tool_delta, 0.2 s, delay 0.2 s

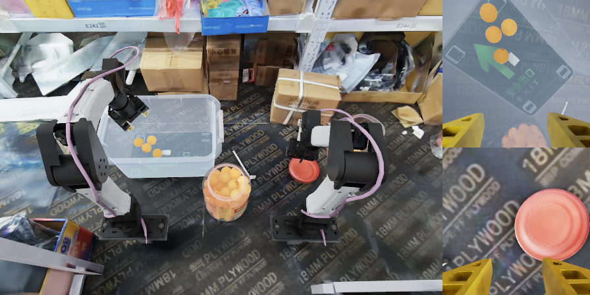R 287 864 477, 4 95 30, 99 1 -16, 39. L -288 714 526, 8 97 23, 69 -22 69, 50. Camera 1011, 0 86 50, 100 0 0

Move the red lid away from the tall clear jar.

R502495537499505503490 L496502563498494481494
